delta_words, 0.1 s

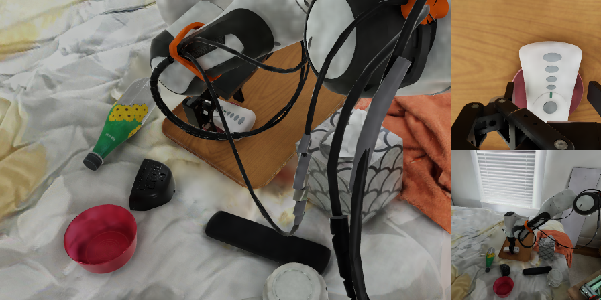R -159 850 729, 4 100 0, -62 2 -79, 80. Camera 862, -15 79 60, 98 18 0

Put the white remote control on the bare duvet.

R left 8 down 11 away 9 tipaway 1 tipleft 1 open 1
